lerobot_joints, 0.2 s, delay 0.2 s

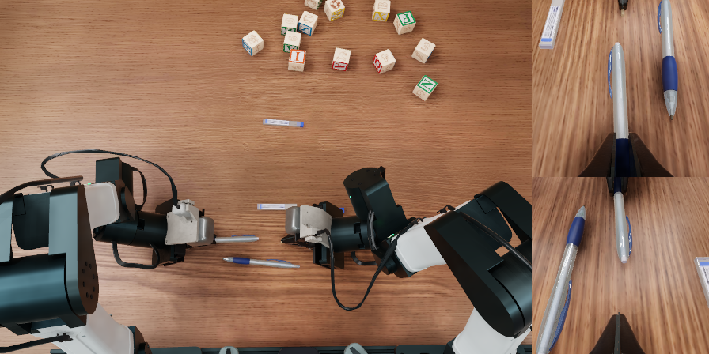R joints 31 107 25 32 -46 -40, 209 7 13, 2 83 -55, 100 -4 -3, 1. L joints 6 105 36 -32 51 103, 212 146 14, -2 -79 -61, -100 1 2, 10. Camera 30 54 898, 32 -1 -95, -1 -100 0
{"right_j1.pos": 30.6, "right_j2.pos": 107.3, "right_j3.pos": 24.6, "right_j4.pos": 32.2, "right_j5.pos": -46.0, "right_j6.pos": -40.0, "right_grip.pos": 1, "left_j1.pos": 6.5, "left_j2.pos": 105.0, "left_j3.pos": 36.0, "left_j4.pos": -32.4, "left_j5.pos": 51.4, "left_j6.pos": 103.2, "left_grip.pos": 11}

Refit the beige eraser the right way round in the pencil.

{"right_j1.pos": 31.7, "right_j2.pos": 105.8, "right_j3.pos": 25.6, "right_j4.pos": 30.5, "right_j5.pos": -45.3, "right_j6.pos": -38.9, "right_grip.pos": 0, "left_j1.pos": 6.5, "left_j2.pos": 105.0, "left_j3.pos": 36.2, "left_j4.pos": -32.4, "left_j5.pos": 51.4, "left_j6.pos": 103.2, "left_grip.pos": 7}
